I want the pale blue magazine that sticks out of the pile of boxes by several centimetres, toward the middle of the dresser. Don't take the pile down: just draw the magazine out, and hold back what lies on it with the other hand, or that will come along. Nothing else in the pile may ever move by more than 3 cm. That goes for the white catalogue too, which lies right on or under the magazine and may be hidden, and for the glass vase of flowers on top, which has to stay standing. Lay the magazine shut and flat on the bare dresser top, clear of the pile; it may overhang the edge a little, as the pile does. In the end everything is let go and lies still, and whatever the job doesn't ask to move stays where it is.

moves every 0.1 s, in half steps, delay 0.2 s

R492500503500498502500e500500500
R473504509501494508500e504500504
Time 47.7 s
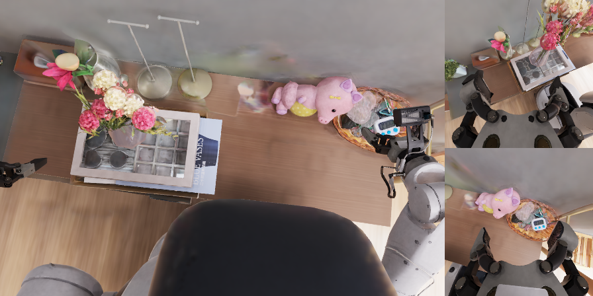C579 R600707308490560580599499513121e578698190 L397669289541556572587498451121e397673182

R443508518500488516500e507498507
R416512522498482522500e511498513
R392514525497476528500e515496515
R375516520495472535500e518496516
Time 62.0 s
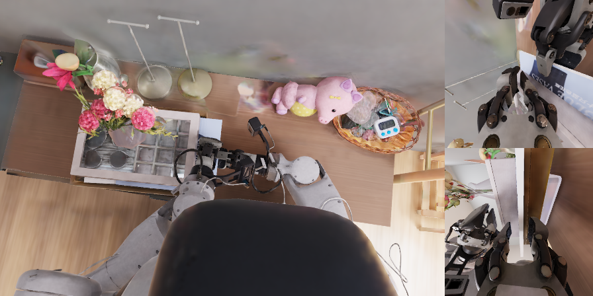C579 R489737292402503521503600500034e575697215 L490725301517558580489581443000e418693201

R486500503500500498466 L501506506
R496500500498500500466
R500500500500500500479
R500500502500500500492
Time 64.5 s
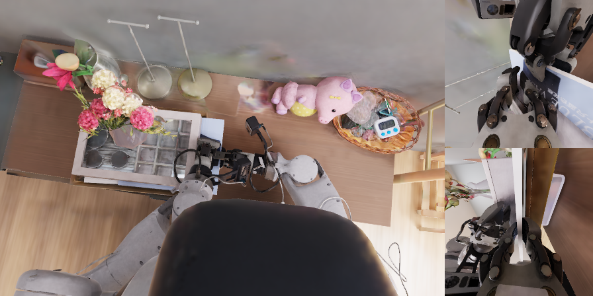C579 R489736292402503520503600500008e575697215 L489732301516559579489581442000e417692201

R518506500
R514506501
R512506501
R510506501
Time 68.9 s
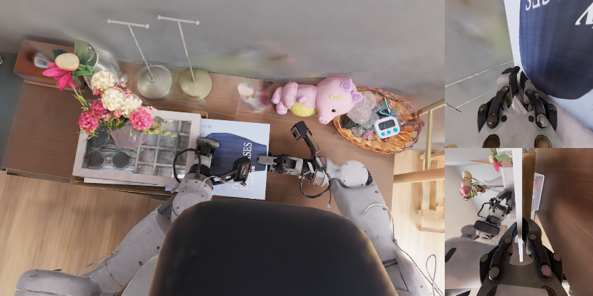C579 R522736289402503520503600500008e591692211 L488731302516559579489581442000e418692201

R528506497
R528508497 L500502500
R530506497e521486508
R536506497e525484508
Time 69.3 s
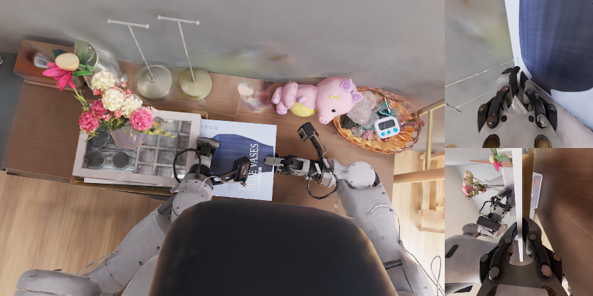C579 R527736288402503520503600500008e594690211 L489731302516559579489581442000e418692201

R528506497
R528506497
R530506495
R536506497
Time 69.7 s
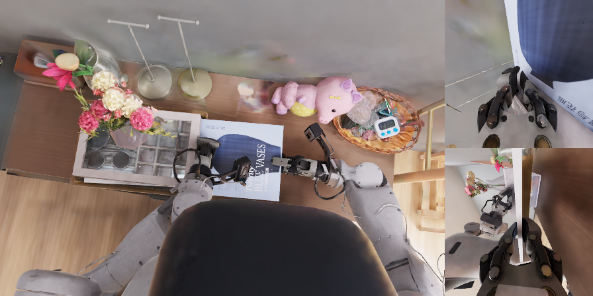C579 R531736288402503520503600500008e596689211 L488731302516559579489581442000e418692201

R526504497
R526504499e517486510
R530504499e519484512
R536506497
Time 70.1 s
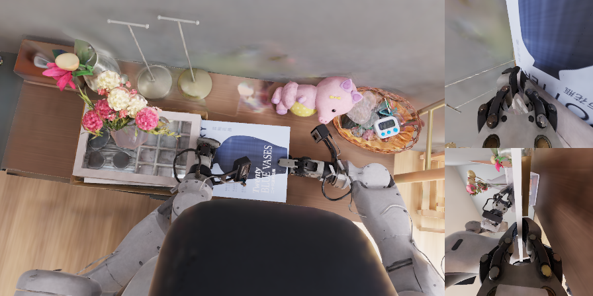C579 R536736287402502520502600500008e598687212 L489731302516559579489581442000e417692201

R526506497
R526506495
R532504495
R536504497e515486511
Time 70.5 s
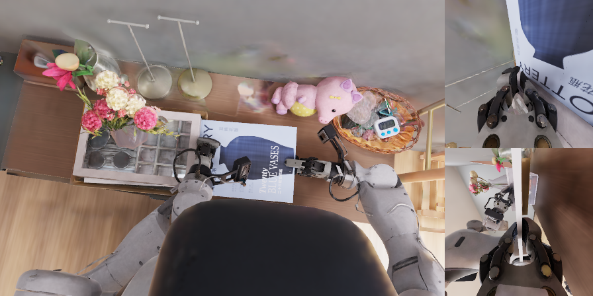C579 R541737287402503520503600500008e600685213 L489731302516559579489581442000e417692201

R524504500e513486513
R520512494499498494492
R517512492499498492492
R519514492497500490492
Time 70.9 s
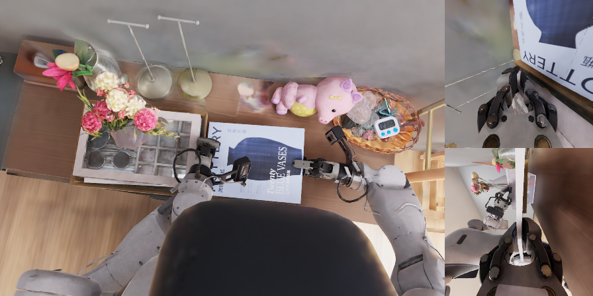C579 R546738286402504520504600499008e603683214 L488731302516559579489581442000e417692201

R517514492497500490492
R515518490497500490492
R513518491497500490492
R508512495497500494492e514486503
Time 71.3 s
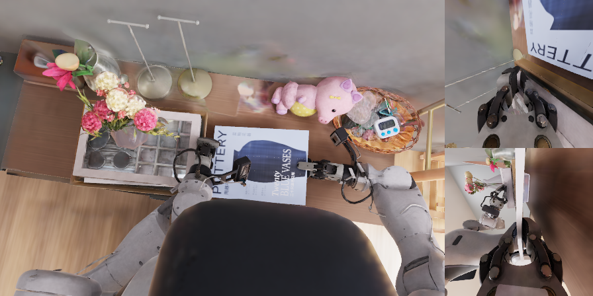C579 R550740285403511520511599498008e604682213 L488731302516559579489581442000e417692201

R503512494497500494492e513486505
R506514495499498492492
R506512495499498494492
R504510498499500494492
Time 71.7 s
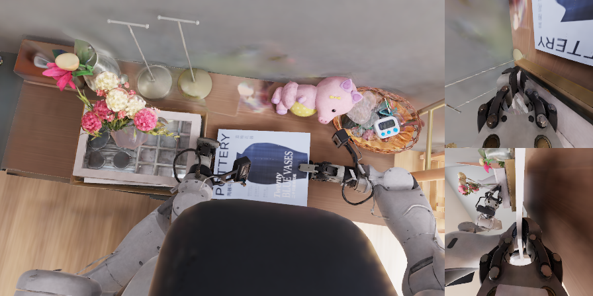C579 R552744284403517520517599497008e607680213 L488731302516559579489581442000e417692201

R504512498499500494492
R504512496497500494492
R502510498
R502510498500500496492
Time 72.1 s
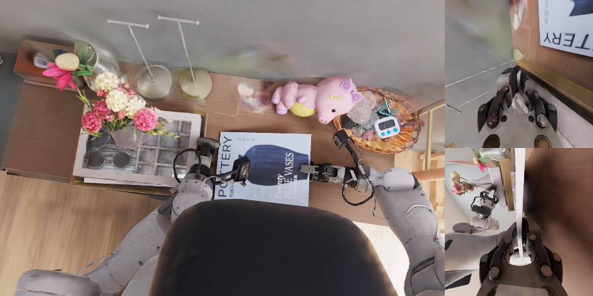C579 R552745284404521520520598496008e607679213 L488731302516559579489581442000e417692201

R504512496
R504512496498500496492
R504514496
R502514496497500494492
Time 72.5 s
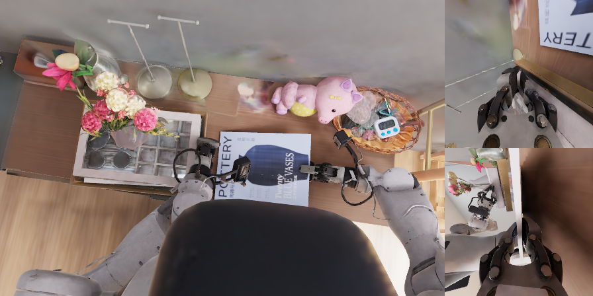C579 R553747284405523520523597496008e607679213 L488731302516559579489581442000e417692201

R501512494e508492503
R501510494
R503512494497498494492
R503514494497498494492
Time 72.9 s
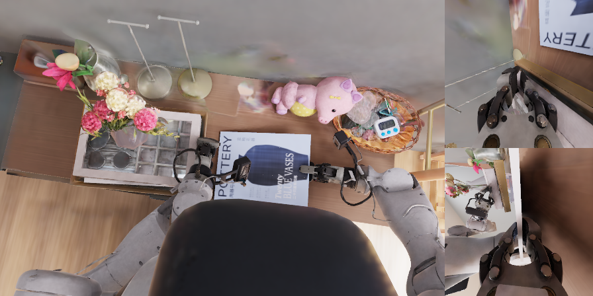C579 R553748284405525520524597495008e608679214 L488731302516559579489581442000e417692201

R501512494
R501514494497500494492
R501516492497500494492
R503512492
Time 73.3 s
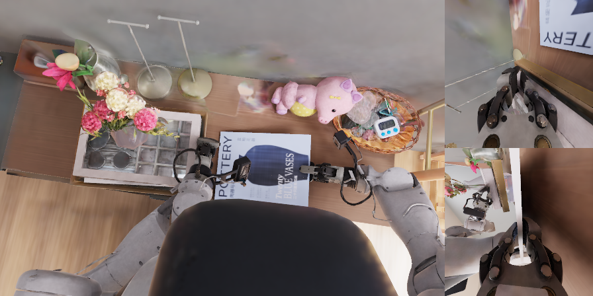C579 R553750284406528520527596495008e608678214 L488731302516559579489581442000e417692201

R503512490
R503510492
R501510492
R501510492
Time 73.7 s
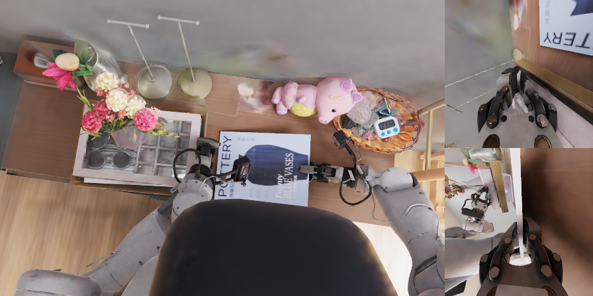C579 R553750284406528520528596495009e608678214 L488731302516559579489581442000e417692201

R501510492
R501508492
R501506492
R501504494
R500504496
hold
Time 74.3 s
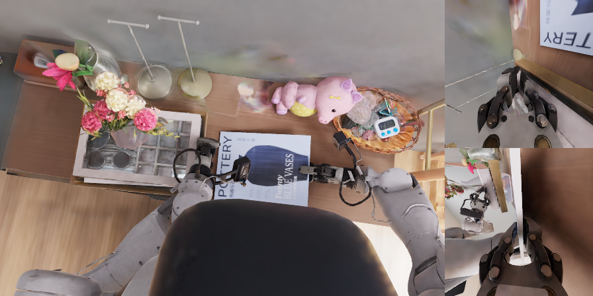C579 R554751283406529520528596495009e608678214 L488731302516559579489581442000e417692201

hold
hold
hold
R500504500499500492514 L504496500
R502508500496500484506 L506492497502504498500
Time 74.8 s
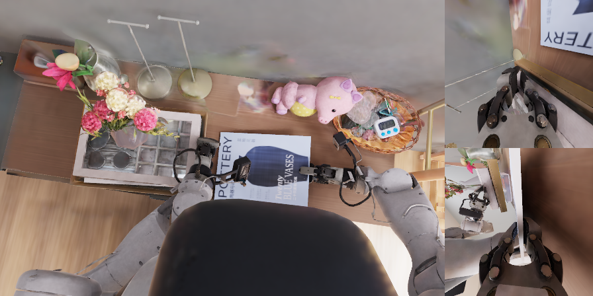C579 R554751283406529520529596494009e609677214 L488731302516559579489581442000e417692201

R502502502498500484518 L510488497502506498500
R503498508500500484512 L510488495502506498500
R503496510500502484512 L510486495502506498500
R503494512500502484505 L510486495502508498500
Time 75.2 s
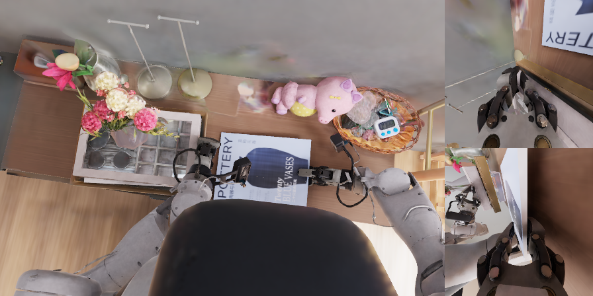C579 R554754281410540517539591491025e611675212 L489729301518558579488581443000e416692202

R503494510498500482507 L509488493502508498500
R503494512498500482505 L509488493502506498500
R505494512500502484507 L509488493502506496500
R505494510500502484500 L509488493500506496500
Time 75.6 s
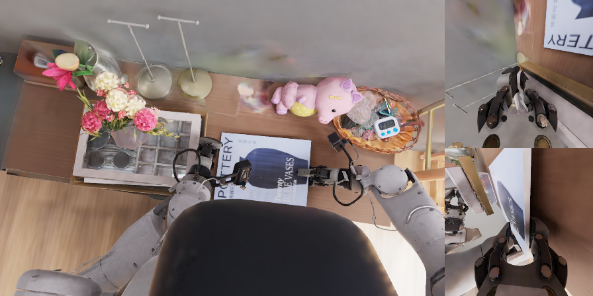C579 R555756281418555515554584488037e615672211 L491726301523556579487583445000e414691202

R505494508500500484506 L507488491500506496500
R505492510500500484500 L505484493502506496500
R511492511501502486500 L503486492502506496500
R517492510501500490500 L505486491499506494500
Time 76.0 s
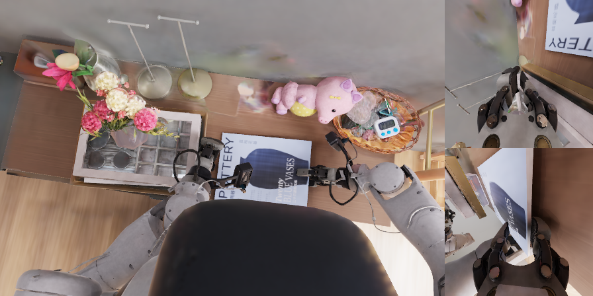C579 R556757281426566514564575486045e617669210 L492724300528555579487583447000e412691202

R521492508501500490500 L503486492499504494500
R521492508501502490500 L501484492500504496500
R523490508501502494500 L503486492500504496518
R527488507 L503486492501504494518
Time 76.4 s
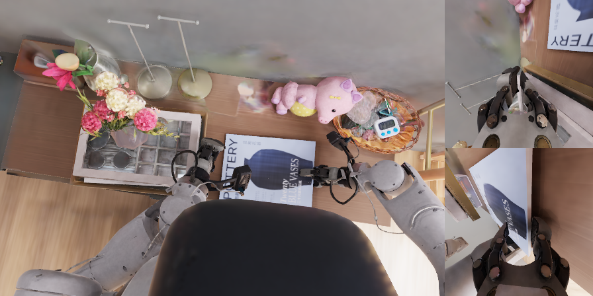C579 R559758280431571513570570485045e618667210 L493721298532554578488584447000e409689202

R517490508 L503492494500502496514
R519490508 L501492492500502496521
R523486508504502500500 L501486492499504494519e484492504
R521488510 L501492494500502496512e486494505
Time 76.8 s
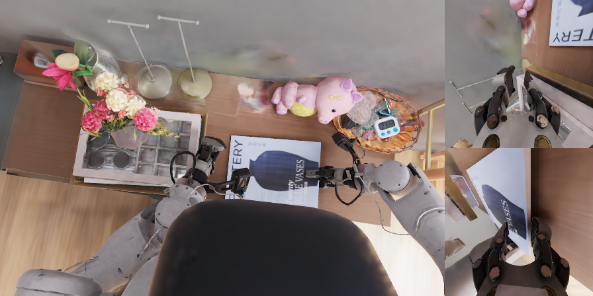C579 R563757280433573512571568485045e619665209 L494718297536552578489585448024e407688201

R515480511502502500515 L500494498500502498521
R513472509502500502515 L504494496500502498519
R517466512504500502509 L502492496500502498512
R517466512 L502492496
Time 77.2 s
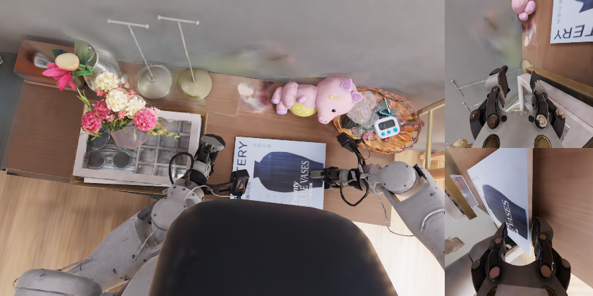C579 R567756279434574512572567485054e620663208 L493717296538552577490585448048e405687202

R515466511 L502494496500502498500
R507476511 L502496498
R501476512504502502536 L500498496500500498518
R501474510502502502536 L500498496500500498518
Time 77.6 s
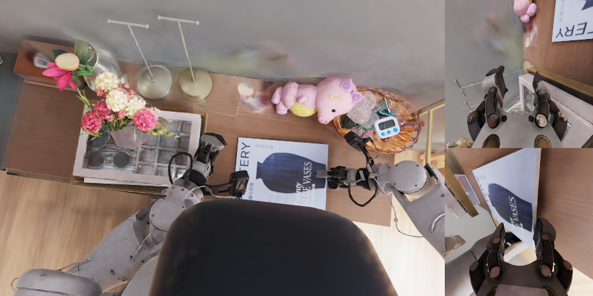C579 R570752279434574512572567485060e622661207 L494715296539551577491585448055e404687202

R503472510502502502524 L502498496500502498512
R503474512504502502506
R501476510
R501478510 L500498498
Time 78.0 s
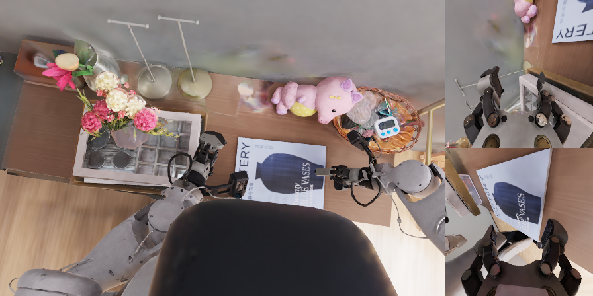C579 R571748279433573512572568485095e623659206 L494715295540551576491585448073e404687202

R501480512
R501480512 L500498498
R501480510
R501482510 L502498498
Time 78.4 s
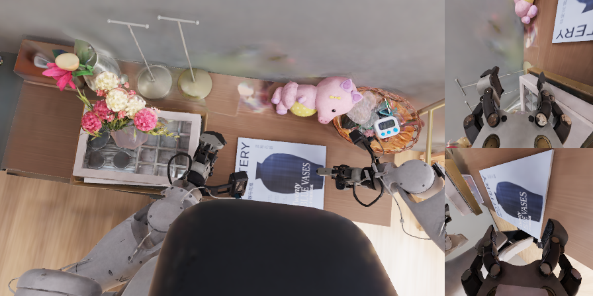C579 R571746279433573513572568485095e624657205 L494715295540551576491585448073e404687201

R501482510
R501482510
R501482510 L502498498
R501484510 L502498498500502498500
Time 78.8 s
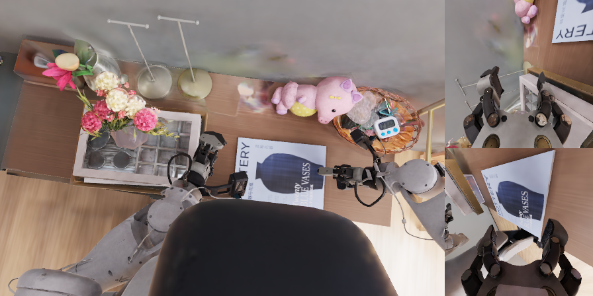C579 R571744279433573513572568485095e624656204 L494714295540551576491585448073e404686201

R501484510 L502498498
R501482510
R501482510 L498498500
R501482510
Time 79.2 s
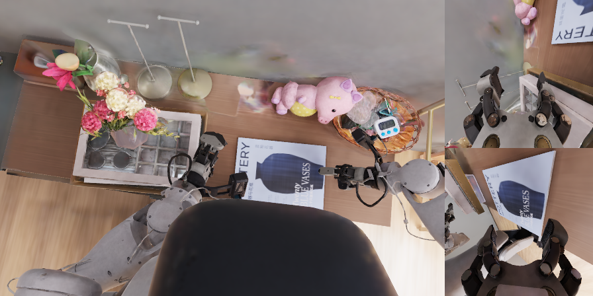C579 R571742279433573513572568485095e625655204 L494714295541550576492585448073e403686201

R499484510 L500498500
R499486510
R499488510
R499490510
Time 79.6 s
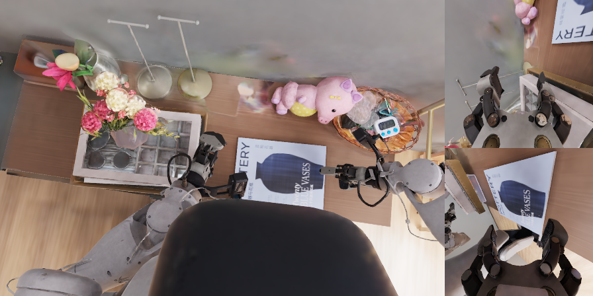C579 R572741279433573513572568485095e625654204 L494714295541550576492585448073e403686201

R499490510
R499490510
R501494508
R500496504
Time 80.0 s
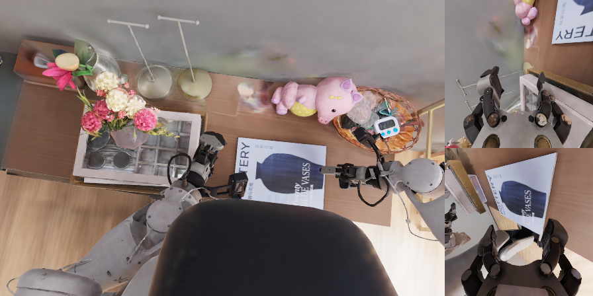C579 R572740279433573514572568485095e625654204 L494714295541550576492585448073e403686201

hold
hold
hold
hold
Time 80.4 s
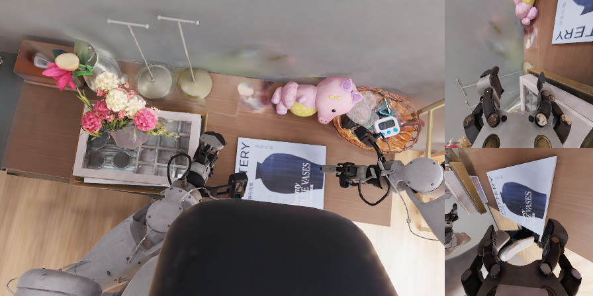C579 R572740280433573514572568485095e625654204 L494714295541550576492585448073e403686201

hold
hold
hold
hold
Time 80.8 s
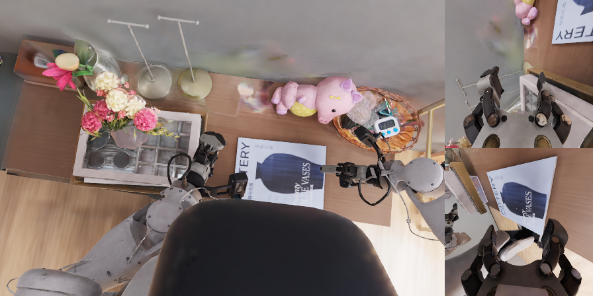C579 R572740280433573514571568485095e625654204 L494714295541550576492585448073e403686201

hold
hold
hold
hold
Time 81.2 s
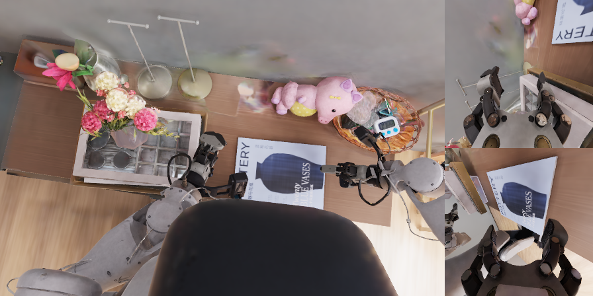C579 R572740280433573514571568485095e625654204 L494714295541550576492585448073e403686201

hold
hold
hold
hold
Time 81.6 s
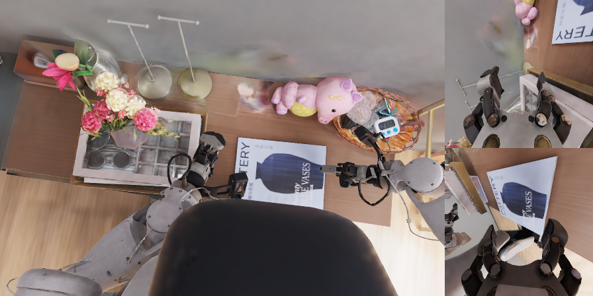C579 R572740280433573514571568485095e625654204 L494714295541550576492585448073e403686201

done
